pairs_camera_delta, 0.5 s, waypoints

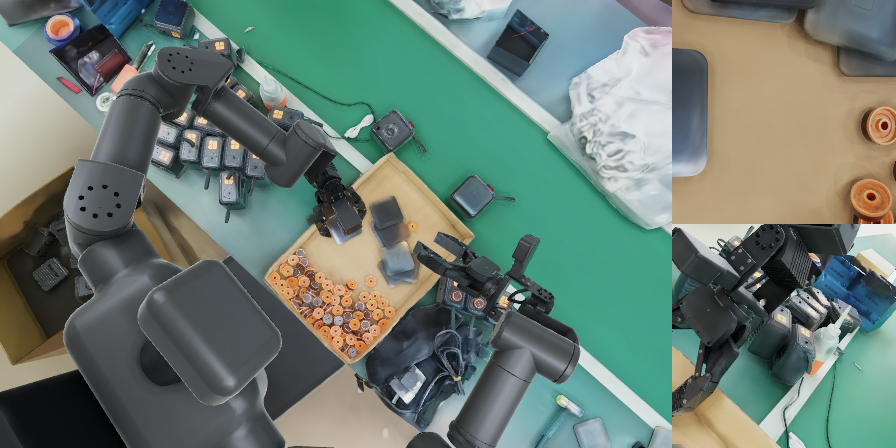R 191 33 975, -71 -53 47, 64 -20 75, 84. L 22 7 1196, 21 50 84, -88 47 -6, 84. Camera 1209, 0 -15 -99

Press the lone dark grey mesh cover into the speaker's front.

R: position x=+1 y=+0 z=+1 rotation rx=+0.0 ry=-0.1 rz=+0.0 grip=+1 | L: position x=+0 y=+1 z=+9 rotation rx=+0.0 ry=+0.0 rz=-0.1 grip=+1
